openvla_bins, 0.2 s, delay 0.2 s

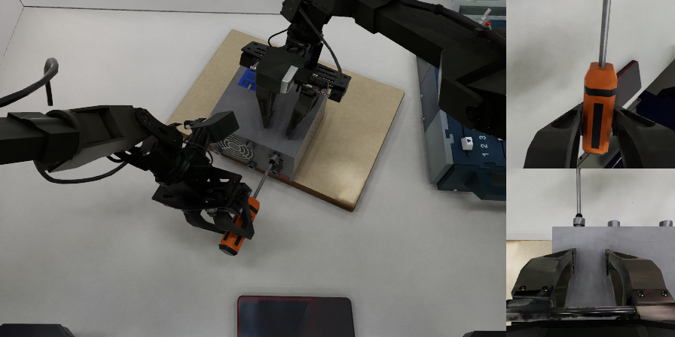R 40 -71 649, -21 77 60, -90 -40 20, 30. L -23 83 602, 56 59 58, 70 3 -71, 24. Camera 677, -4 -44 -89

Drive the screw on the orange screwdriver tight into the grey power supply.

128 128 128 128 128 128 107 129 128 128 140 104 138 0
